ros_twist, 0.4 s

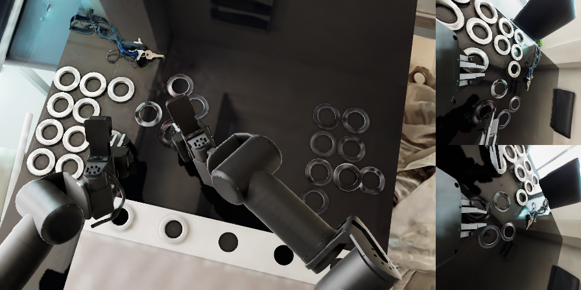R 455 151 19, 49 45 -75, 66 -75 -1, 25. L 384 285 26, 66 15 -74, 21 -98 -1, 13. Camera 185 3 968, 25 6 -97, 22 -98 0

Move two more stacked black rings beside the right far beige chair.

right_twist: {linear: {x: 0.003, y: -0.001, z: -0.001}, angular: {x: 0.00, y: -0.02, z: 0.02}}
right_gripper: {position: 0.000}
left_twist: {linear: {x: 0.002, y: 0.004, z: 0.001}, angular: {x: 0.03, y: -0.01, z: -0.02}}
left_gripper: {position: 0.028}
